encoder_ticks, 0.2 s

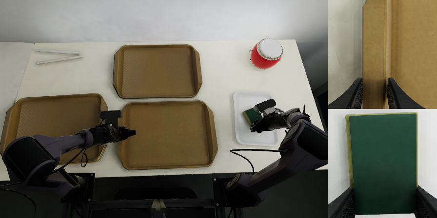R joints -45 111 -50 27 32 -82, 286 -458 33, 22 10 -97, 40 -92 0, 56. L joints -42 92 -29 29 17 -70, 218 163 38, 29 -7 -95, 8 -99 9, 27. Camera -12 -13 942, 36 -1 -93, 3 -100 2
1540,3306,1475,2354,2417,1111,56,1573,3093,1719,2374,2245,1250,27

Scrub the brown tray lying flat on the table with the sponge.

1562,3245,1467,2313,2483,1152,15,1573,3101,1721,2390,2237,1234,0
